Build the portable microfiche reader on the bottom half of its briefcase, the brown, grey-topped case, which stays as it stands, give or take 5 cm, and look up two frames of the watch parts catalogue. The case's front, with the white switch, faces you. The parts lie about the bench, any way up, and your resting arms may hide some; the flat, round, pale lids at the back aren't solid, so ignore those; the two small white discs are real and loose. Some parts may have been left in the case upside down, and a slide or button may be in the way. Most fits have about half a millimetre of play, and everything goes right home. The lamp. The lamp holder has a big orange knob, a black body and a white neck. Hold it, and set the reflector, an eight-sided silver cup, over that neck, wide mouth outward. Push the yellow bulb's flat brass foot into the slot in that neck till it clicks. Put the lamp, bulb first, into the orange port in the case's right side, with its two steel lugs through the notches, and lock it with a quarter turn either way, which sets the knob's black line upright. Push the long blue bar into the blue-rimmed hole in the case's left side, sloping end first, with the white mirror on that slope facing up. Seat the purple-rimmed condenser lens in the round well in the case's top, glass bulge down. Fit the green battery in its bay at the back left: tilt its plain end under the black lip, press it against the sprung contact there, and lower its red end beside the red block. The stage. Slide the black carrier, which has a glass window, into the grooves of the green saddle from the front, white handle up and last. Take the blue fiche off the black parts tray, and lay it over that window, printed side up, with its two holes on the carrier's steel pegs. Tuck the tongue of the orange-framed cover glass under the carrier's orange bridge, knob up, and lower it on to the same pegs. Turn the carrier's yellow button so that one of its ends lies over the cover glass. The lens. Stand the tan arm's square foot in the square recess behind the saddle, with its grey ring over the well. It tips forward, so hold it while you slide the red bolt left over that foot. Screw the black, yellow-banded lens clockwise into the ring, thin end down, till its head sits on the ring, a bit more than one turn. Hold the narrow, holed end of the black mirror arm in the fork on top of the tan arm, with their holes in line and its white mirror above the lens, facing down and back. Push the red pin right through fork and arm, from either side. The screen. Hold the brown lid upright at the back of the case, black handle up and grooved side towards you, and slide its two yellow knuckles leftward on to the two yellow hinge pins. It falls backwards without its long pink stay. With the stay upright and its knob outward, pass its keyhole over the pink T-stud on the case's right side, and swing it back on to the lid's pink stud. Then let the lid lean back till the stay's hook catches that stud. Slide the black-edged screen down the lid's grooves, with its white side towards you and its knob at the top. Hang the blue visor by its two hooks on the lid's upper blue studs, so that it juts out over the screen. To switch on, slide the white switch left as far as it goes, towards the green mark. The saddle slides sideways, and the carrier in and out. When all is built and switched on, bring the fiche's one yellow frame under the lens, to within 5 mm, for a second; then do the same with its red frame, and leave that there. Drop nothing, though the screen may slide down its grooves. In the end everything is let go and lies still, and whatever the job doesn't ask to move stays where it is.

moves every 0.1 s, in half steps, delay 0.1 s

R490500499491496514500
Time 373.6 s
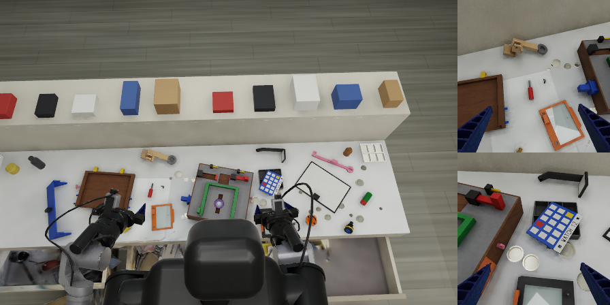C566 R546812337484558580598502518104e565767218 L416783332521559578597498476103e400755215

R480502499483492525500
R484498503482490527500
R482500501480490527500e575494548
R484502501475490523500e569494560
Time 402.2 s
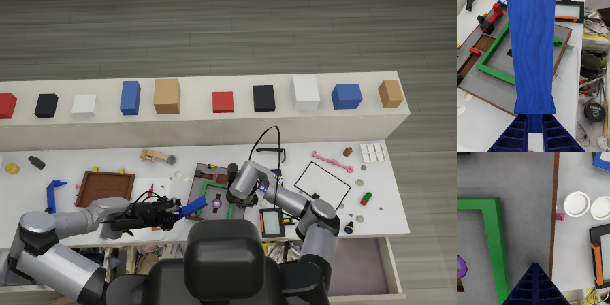C566 R517822336498600501598502482002e572748304 L463803325571567521525504403016e382702283

R504502498 L469534522493508518490
R504504496 L473530525495506516490
R504504496 L479524519495506512490
R504502498 L481520515495504510490
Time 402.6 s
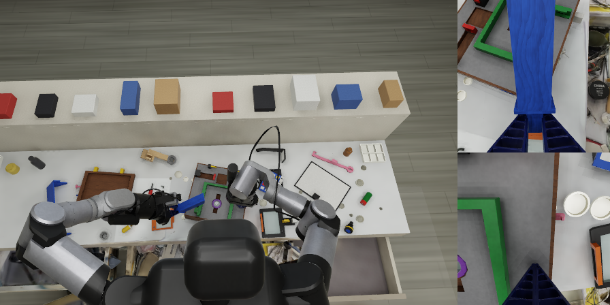C566 R517822336498600501598502482002e572748304 L458809329564575514520502402016e386702289

R504504498 L495508514498504508490
R504504496 L505498512498502506490
R504502496 L509496511
R504502498 L508498508500502504490
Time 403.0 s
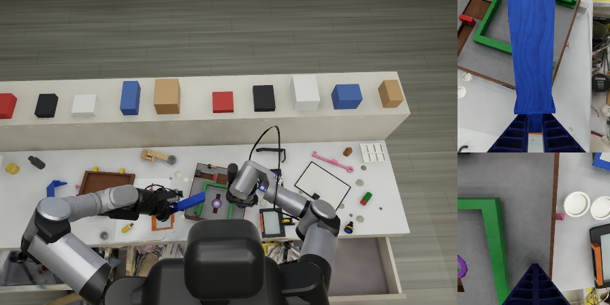C566 R517822336498600501598502482002e572748304 L457811332560579511517500402016e389702292

R504504498 L508498506
R504504496 L508496508498502504490
R504502496 L506498506
R504504498 L506498508500502502490e500506502
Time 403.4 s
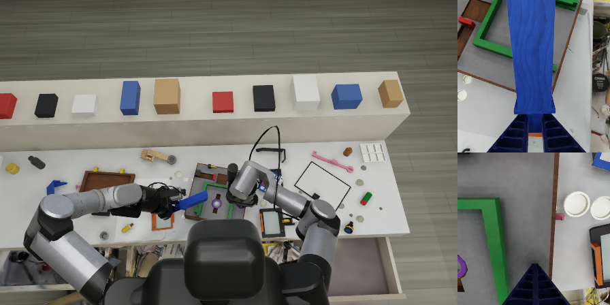C566 R517822336498600501598502482002e572748304 L459811333558581509516499401016e390701294

R504504498 L502498504
R504502496 L502498504
R504502496
R504504498
